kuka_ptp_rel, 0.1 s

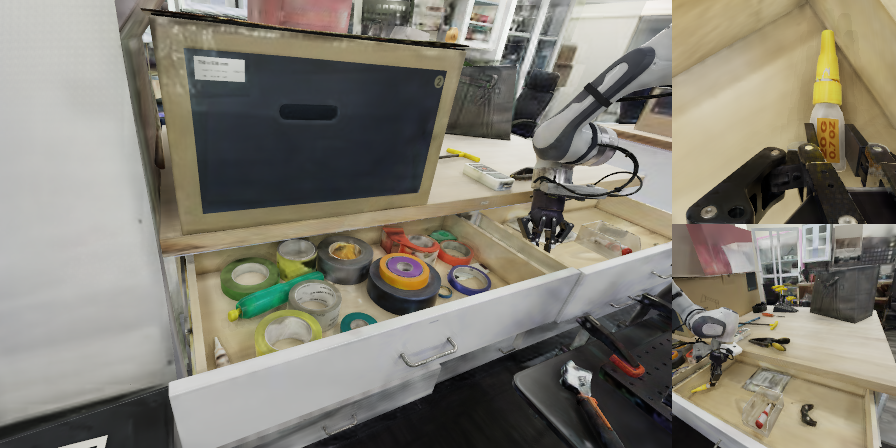R joints -30 38 11 -118 -3 129 15, 437 -119 -114, -40 23 -89, 53 85 -2, 26. Camera 33 704 313, 78 -41 -48, -42 -90 9

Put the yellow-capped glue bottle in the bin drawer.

PTP_REL {A1 0.01, A2 -0.04, A3 0.01, A4 -0.07, A5 -0.07, A6 0.09, A7 -0.03}
GRIP(4.1)
